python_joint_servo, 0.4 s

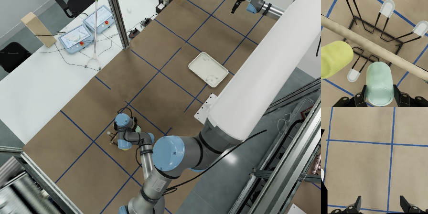R joints 84 -107 117 -89 134 8, 387 -731 252, 5 3 -100, 6 -100 -3, 88. L joints -55 -83 -113 -104 -133 -79, 387 522 153, -10 -8 -99, 54 -84 1, 60. Camera 102 594 1463, 18 -23 -96, -78 -63 0
right.servo_j([1.473, -1.860, 2.036, -1.555, 2.339, 0.136])
right.gripper.move(0.088)
left.servo_j([-0.966, -1.445, -1.975, -1.820, -2.317, -1.374])
left.gripper.move(0.060)

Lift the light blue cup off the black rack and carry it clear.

left.servo_j([-1.074, -1.449, -2.187, -1.512, -2.367, -1.241])
left.gripper.move(0.019)
